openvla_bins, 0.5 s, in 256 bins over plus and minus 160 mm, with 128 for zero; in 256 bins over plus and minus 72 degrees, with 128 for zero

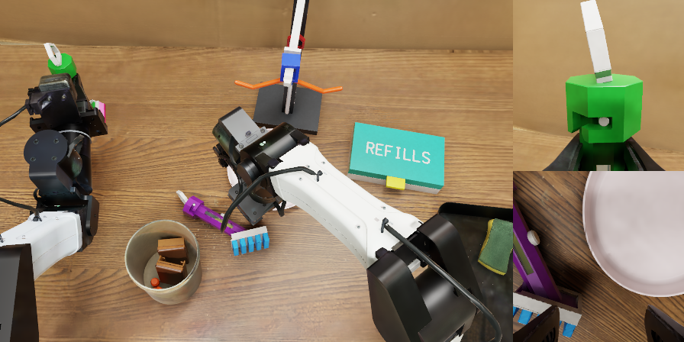R 10 49 834, -3 26 96, 78 -60 19, 55. L -306 -144 771, -19 -90 38, 98 -17 9, 24. Camera 867, 1 -46 -89

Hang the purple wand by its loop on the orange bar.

72 127 136 111 126 102 153 128 128 128 128 128 128 0
